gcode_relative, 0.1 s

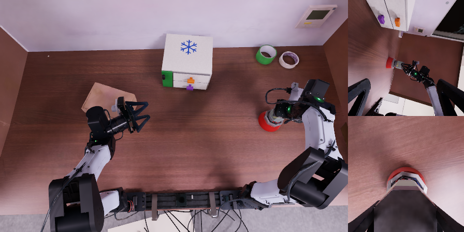R 334 -421 124, 35 -11 -93, -31 -95 0, 58. L 325 136 183, 50 -85 -15, 22 -4 98, 82. Camera 29 34 894, 36 -1 -93, -2 -100 0

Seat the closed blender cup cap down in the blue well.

T1 G91 G1 X0.1 Y0.4 Z-1.6 A0.1 B0.2 C0.3 S85.2
T2 G91 G1 X0.0 Y0.0 Z0.0 A0.0 B0.0 C0.0 S82.5
